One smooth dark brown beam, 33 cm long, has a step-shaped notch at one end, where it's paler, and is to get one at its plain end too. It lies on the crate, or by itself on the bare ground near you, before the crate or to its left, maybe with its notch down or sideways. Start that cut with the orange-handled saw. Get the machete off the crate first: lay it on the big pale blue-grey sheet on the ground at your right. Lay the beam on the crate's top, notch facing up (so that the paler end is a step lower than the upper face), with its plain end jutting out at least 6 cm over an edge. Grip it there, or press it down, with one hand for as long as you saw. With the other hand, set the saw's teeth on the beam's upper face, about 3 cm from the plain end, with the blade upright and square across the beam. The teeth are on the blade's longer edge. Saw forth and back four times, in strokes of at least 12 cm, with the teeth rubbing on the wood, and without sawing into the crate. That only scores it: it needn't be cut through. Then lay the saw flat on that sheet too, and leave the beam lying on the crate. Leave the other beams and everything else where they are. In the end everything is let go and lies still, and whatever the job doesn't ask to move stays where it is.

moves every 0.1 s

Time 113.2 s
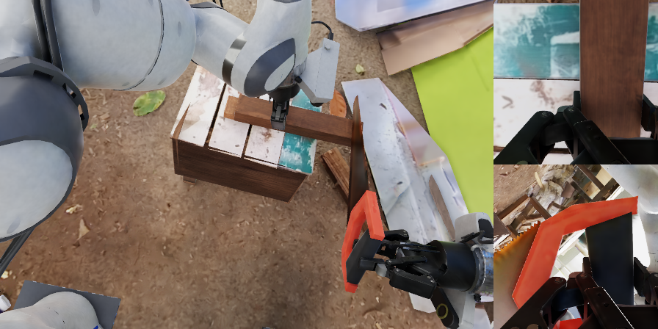C569 R572633265403520513477431432042e569538209 L556676345526596489477495403054e459560282

R512511534 L500511501
R513510536499499500490 L500511501
R513510537 L500511501
R512509537 L500511501
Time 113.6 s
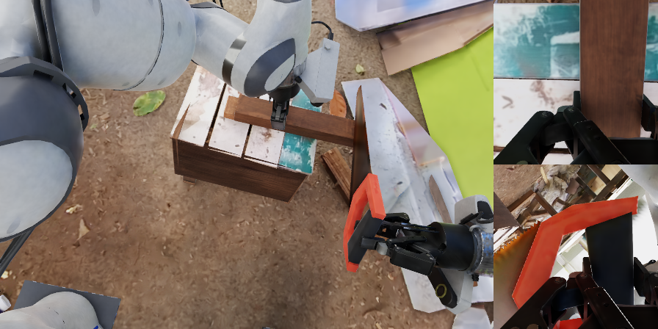C569 R574634273403520514476430432042e574539212 L556676345526596489477495403054e459560282

R512509536 L500511501
R511509537 L500511501
R511510537499498501490 L500511501
R511511538 L500511501
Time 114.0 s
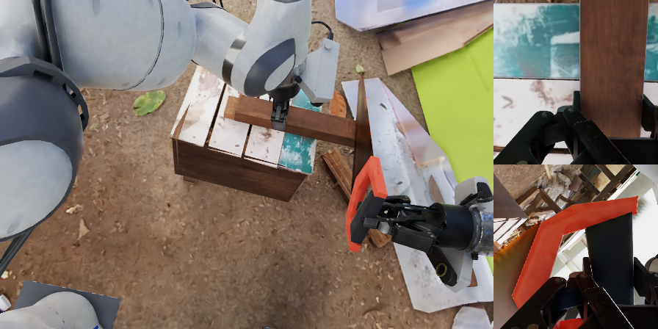C569 R577634282403519514476430433042e580540215 L556676345526596489477495403054e459560282

R510512538 L500511501
R510513538 L500511501
R510513538 L500511501
R510512538 L500511501
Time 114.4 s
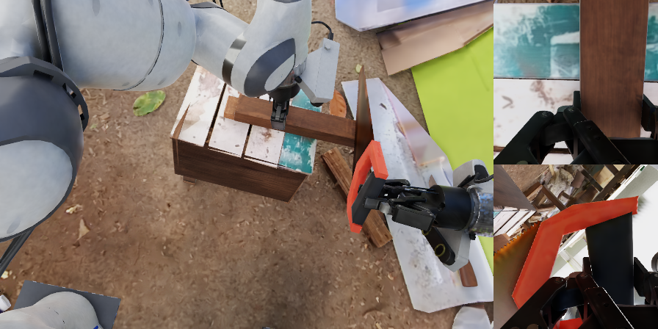C569 R579636290403519514476430433042e586541219 L556676345526596489477495403054e459560282

R510512539 L500511501
R509513539 L500511501
R505513521 L500511501
R501514503 L500511501
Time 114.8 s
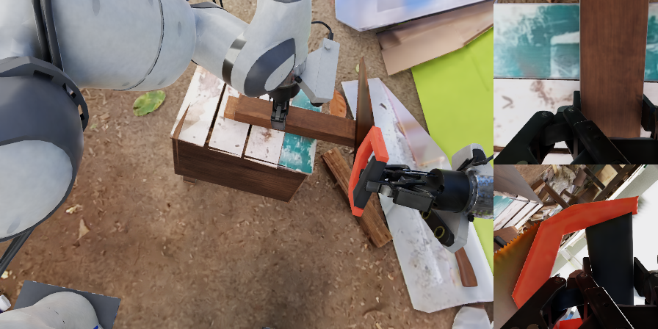C569 R581637297403518514477430433042e590543222 L556676345526596489477495403054e459560282

R497511487 L500511501
R495509478 L500511501
R494507469 L500511501
R492506462 L500511501
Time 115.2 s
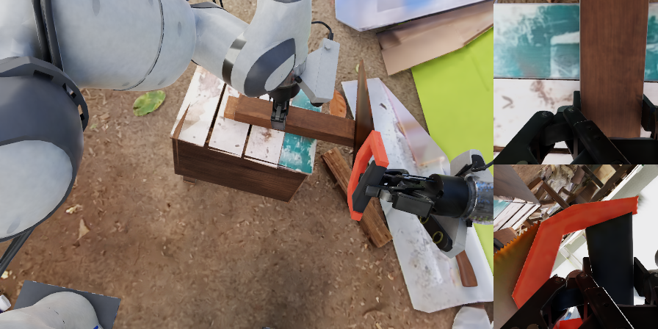C569 R581637294403517515478430433042e590543221 L556676345526596489477495403054e459560282

R490505458499498498490 L500511501
R489505456499497497490 L500511501
R488506456499497497490 L500511501
R488506456499497497490 L500511501
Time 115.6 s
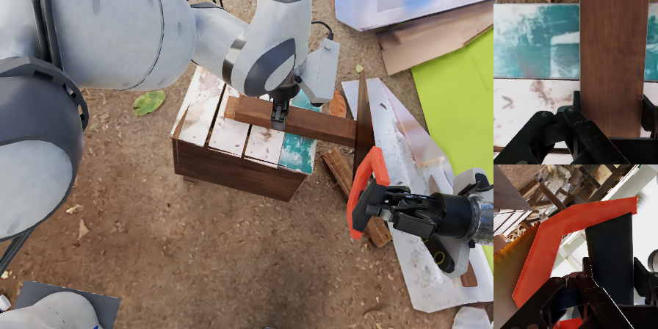C569 R579635285403517516477430433043e585541217 L556676345526596489477495403054e459560282

R488505456499497497490 L500511501
R488505456499497497490 L500511501
R489505456499497498490 L500511501
R489505456499497498490 L500511501
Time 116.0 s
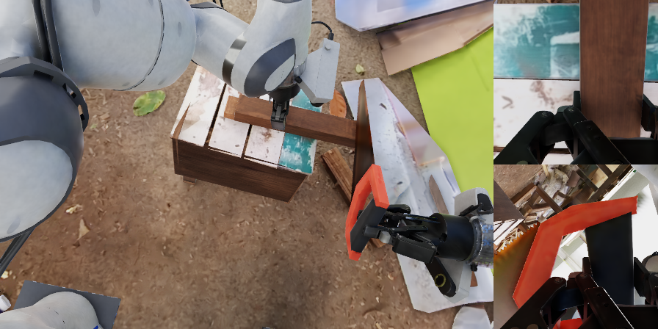C569 R576635276403517516477430433043e578539213 L556676345526596489477495403054e459560282

R489505456499497498490 L500511501
R489504457499497498490 L500511501
R489503457499496498490 L500511501
R489502457499496497490 L500511501
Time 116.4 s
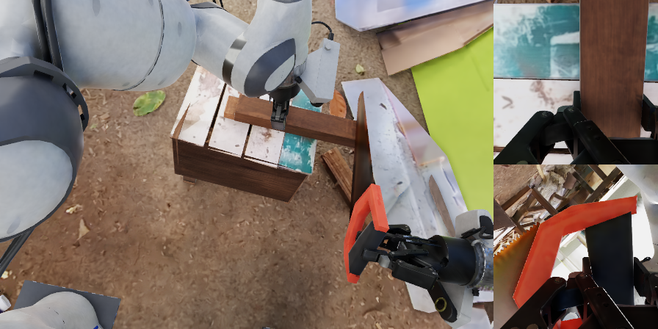C569 R574634266403517516477430432043e573539209 L556676345526596489477495403054e459560282

R493503477499497497490 L500511501
R498504496499497497490 L500511501
R502505511499497498490 L500511501
R505507521499497498490 L500511501
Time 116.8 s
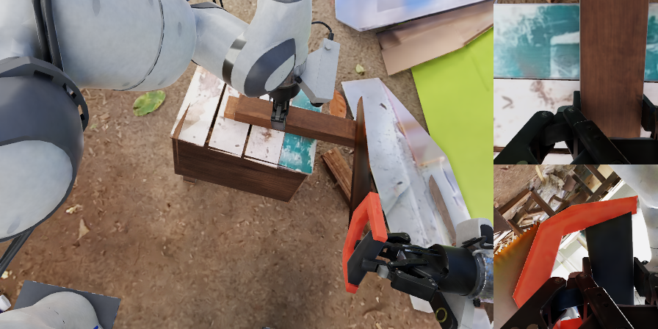C569 R573633264403518516476430432043e570538208 L556676345526596489477495403054e459560282

R507509530499497498490 L500511501
R510510535499497499490 L500511501
R511511537498497500490 L500511501
R512511537499497500490 L500511501
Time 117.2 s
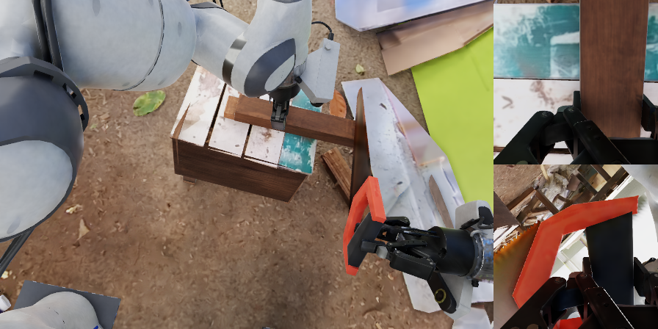C569 R574633272403519516475430433042e573539210 L556676345526596489477495403054e459560282

R512511537499497500490 L500511501
R512511538 L500511501
R512512538 L500511501
R511512539 L500511501
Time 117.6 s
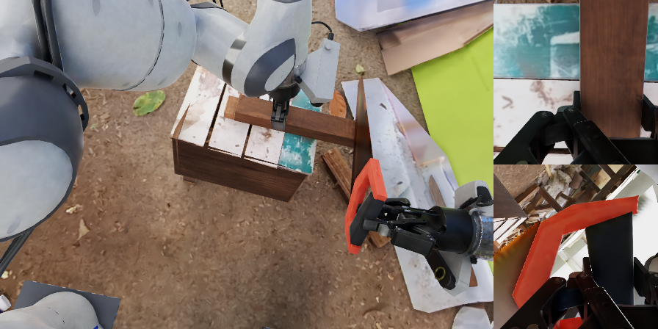C569 R576634281403519516476430433042e579540214 L556676345526596489477495403054e459560282

R511512539 L500511501
R511513539 L500511501
R511513539 L500511501
R510513539 L500511501
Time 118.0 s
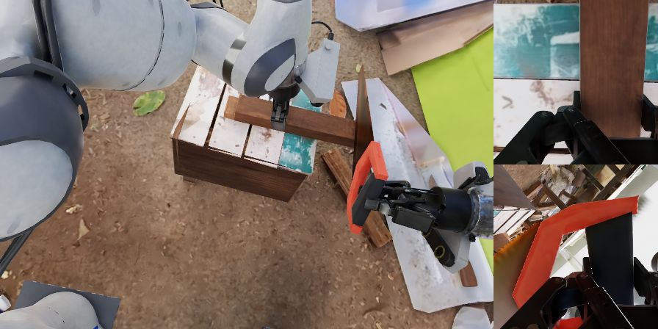C569 R579635290403519515476430433042e585541218 L556676345526596489477495403054e459560282

R510514540 L500511501
R510514540 L500511501
R506514522 L500511501
R501514504 L500511501
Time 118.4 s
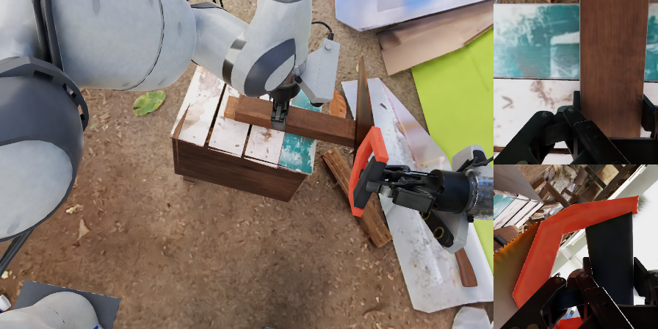C569 R581637297403518515476430433042e590543222 L556676345526596489477495403054e459560282

R498512489 L500511501
R496510479 L500511501
R494508471 L500511501
R492506464 L500511501
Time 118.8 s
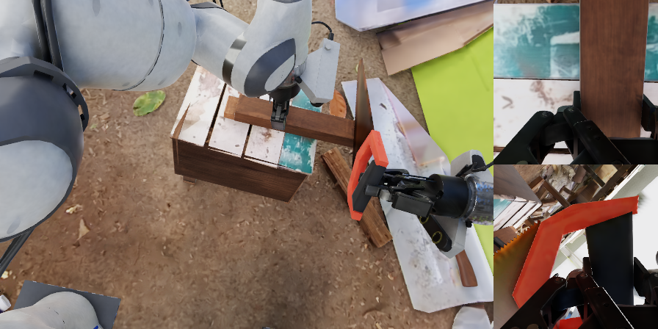C569 R581637295403517516477430433042e590543221 L556676345526596489477495403054e459560282

R490506460 L500511501
R489506458499498498490 L500511501
R489506457499498498490 L500511501
R489506457499497498490 L500511501
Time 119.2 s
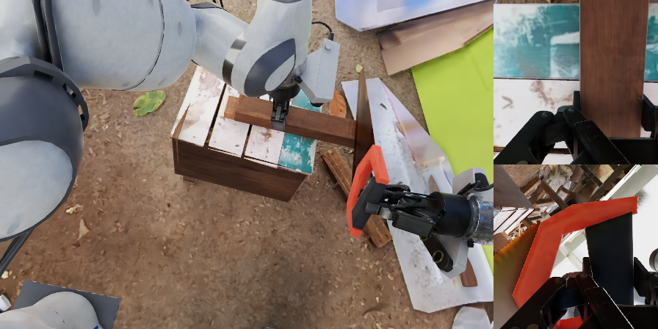C569 R579636286403516517477430433042e585541217 L556676345526596489477495403054e459560282

R489506457499497497490 L500511501
R489506457499497497490 L500511501
R489506458499497497490 L500511501
R489506458498497498490 L500511501
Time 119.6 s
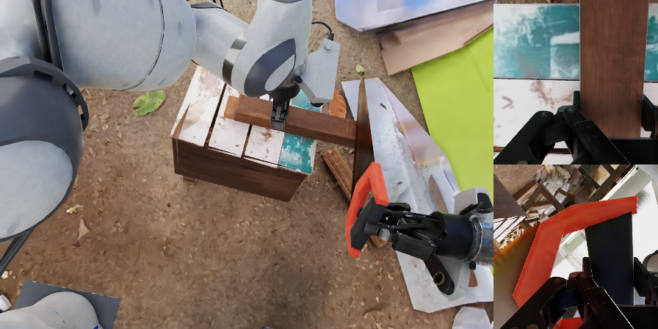C569 R577635277403517517476430432043e580539213 L556676345526596489477495403054e459560282

R489505458498497498490 L500511501
R489505459498497498490 L500511501
R491506467498496498490 L500511501
R492506469498496498490 L500511501
